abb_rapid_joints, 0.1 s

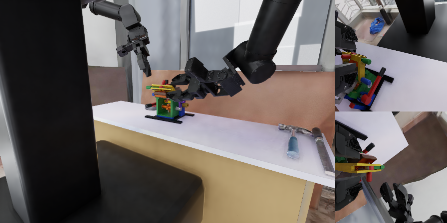R joints -25 -45 79 -65 49 -49 -37, 232 -63 147, 16 98 -15, 56 3 83, 36. L joints -67 53 -93 -111 -115 -53 33, 248 89 212, -38 -53 -76, 81 21 -54, 28. Camera -368 -459 231, 80 55 -25, 57 -82 0
T_ROB_R: MoveAbsJ [-25.2,-45.3,79.0,-65.2,48.7,-49.3,-37.5], vmax, fine, tool0;
T_ROB_R: g_MoveTo 36.2;
T_ROB_L: MoveAbsJ [-66.6,52.5,-93.1,-110.7,-114.8,-53.3,32.8], vmax, fine, tool0;
T_ROB_L: g_MoveTo 27.8;

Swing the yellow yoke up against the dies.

T_ROB_R: MoveAbsJ [-25.3,-45.2,78.8,-65.2,48.7,-49.2,-37.4], vmax, fine, tool0;
T_ROB_R: g_MoveTo 36.5;
T_ROB_L: g_MoveTo 28.5;
